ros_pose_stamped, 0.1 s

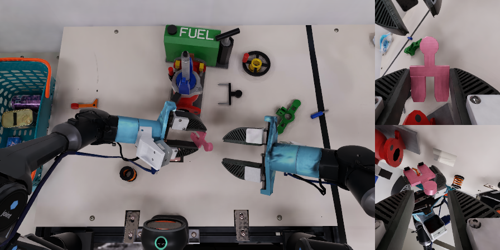R 220 -105 117, 24 83 -51, -93 4 -37, 39. L 261 -34 83, 0 -91 -42, -63 33 -70, 47. Camera 106 -15 709, 28 1 -96, 0 -100 -1
right_pose: {position: {x: 0.2197, y: -0.1046, z: 0.1173}, orientation: {x: -0.664, y: 0.561, z: 0.203, w: 0.450}}
right_gripper: {position: 0.0390}
left_pose: {position: {x: 0.2605, y: -0.0340, z: 0.0833}, orientation: {x: 0.282, y: -0.794, z: 0.507, w: 0.181}}
left_gripper: {position: 0.0467}

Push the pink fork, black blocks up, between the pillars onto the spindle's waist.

right_pose: {position: {x: 0.2223, y: -0.0983, z: 0.1147}, orientation: {x: -0.667, y: 0.559, z: 0.201, w: 0.450}}
right_gripper: {position: 0.0384}
left_pose: {position: {x: 0.2604, y: -0.0340, z: 0.0834}, orientation: {x: 0.282, y: -0.794, z: 0.507, w: 0.181}}
left_gripper: {position: 0.0027}
